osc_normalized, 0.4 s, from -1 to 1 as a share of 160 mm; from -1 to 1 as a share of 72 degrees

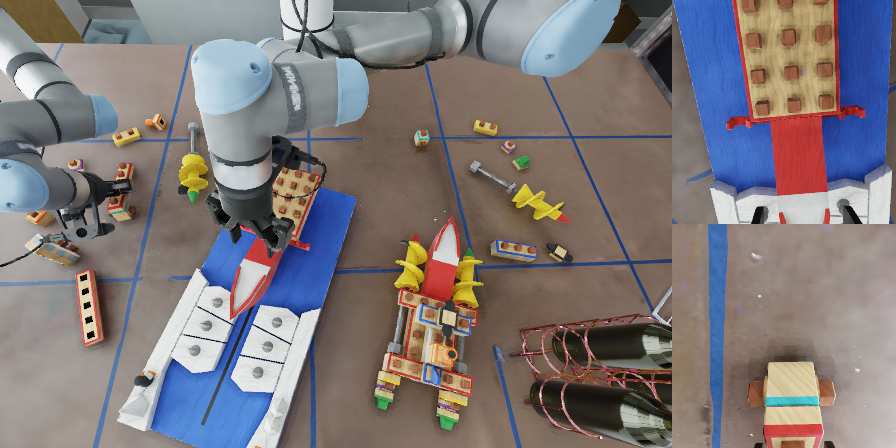R 384 -469 40, -50 -10 -86, 19 -98 0, 50. L 594 -102 188, 22 -9 -97, 44 90 1, 67. Camera 795 8 705, -42 7 -91, 6 100 5

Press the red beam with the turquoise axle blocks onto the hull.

[0.000, 0.002, 0.005, 0.000, 0.000, 0.000, -0.14, -0.591, 0.245, 0.245, 0.035, 0.029, -0.330, -0.56]
